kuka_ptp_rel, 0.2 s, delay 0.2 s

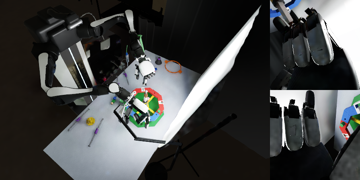R joints 3 -88 86 -59 -44 -49, 618 -82 243, 17 -20 -96, -89 -45 -6, 90, tips 35 125 70, 36 9 77, 23 74 8, 39 72 -5, 53 72 -17. L joints 0 -40 44 38 26 16, 427 179 214, -7 -63 -77, 99 -14 3, 45, tips 29 -108 73, 30 -37 76, 20 -74 9, 32 -73 -5, 47 -73 -20. Camera 792 -290 1024, -36 40 -84, 74 67 0

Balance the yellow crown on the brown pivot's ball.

R: GRIP(95.0)
L: PTP_REL {A1 0.89, A2 -0.33, A3 -5.09, A4 4.58, A5 3.63, A6 -4.88}
L: GRIP(52.9)
